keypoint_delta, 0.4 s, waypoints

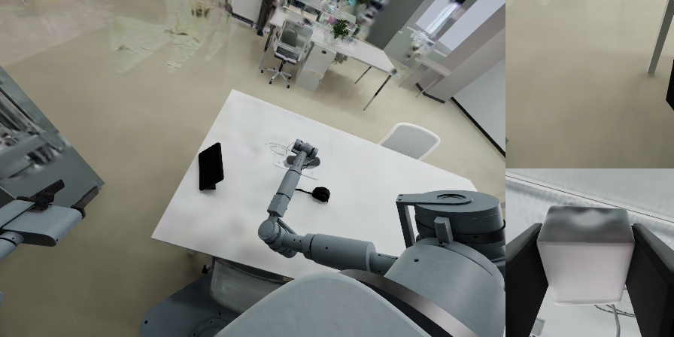R 444 713 559, 24 87 42, -97 24 5, 38. L -404 611 252, 7 40 92, 100 2 -8, 88. Base. Head -34 60. Camera 803, 22 80 56, 96 -27 0

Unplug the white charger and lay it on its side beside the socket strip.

R453525470449530474470502486 L500500500500500500500500500 B500500500
